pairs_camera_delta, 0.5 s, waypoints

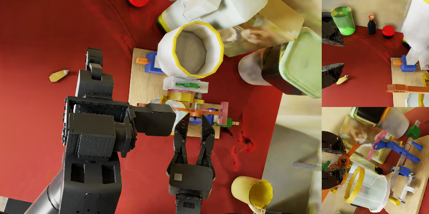R 73 25 742, 12 -85 51, -99 -10 7, 24. L -142 -85 704, -20 -49 85, -25 86 44, 35. Camera 868, 37 -1 -93

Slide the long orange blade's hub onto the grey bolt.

R: position x=+0 y=-3 z=+1 rotation rx=-0.2 ry=+0.5 rz=+0.5 grip=-24 | L: position x=+0 y=+0 z=+0 rotation rx=+0.1 ry=+0.0 rz=+0.0 grip=+1
